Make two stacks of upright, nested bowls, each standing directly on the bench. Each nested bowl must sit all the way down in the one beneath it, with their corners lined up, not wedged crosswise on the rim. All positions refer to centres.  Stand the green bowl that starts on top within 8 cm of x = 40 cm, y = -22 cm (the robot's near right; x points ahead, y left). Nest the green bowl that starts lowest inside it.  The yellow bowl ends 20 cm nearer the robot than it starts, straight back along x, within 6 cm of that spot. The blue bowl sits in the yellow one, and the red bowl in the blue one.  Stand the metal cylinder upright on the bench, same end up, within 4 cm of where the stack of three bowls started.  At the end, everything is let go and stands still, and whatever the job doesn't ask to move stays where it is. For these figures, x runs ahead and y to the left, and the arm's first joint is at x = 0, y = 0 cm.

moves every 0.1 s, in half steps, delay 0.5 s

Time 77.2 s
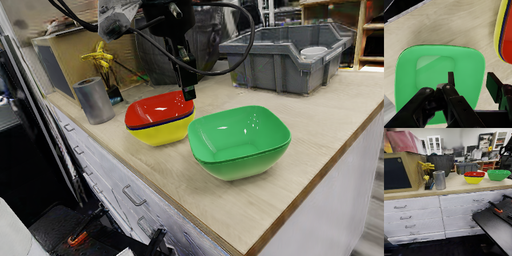C529 R486542362496597524476475594045e392446282

R378498636484496501500
R381504643484496501500
R380512648483496502500
R379516649483496502500
R378522651483496502500
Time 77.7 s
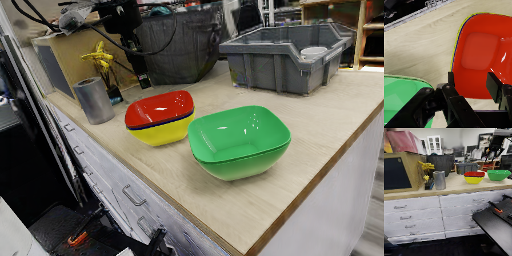C529 R460540386498598518469483594045e390446283

R378524654483496502500
R378528654484496501500
R377530655484496501500
R374530656484498501500
R374530656485498504500
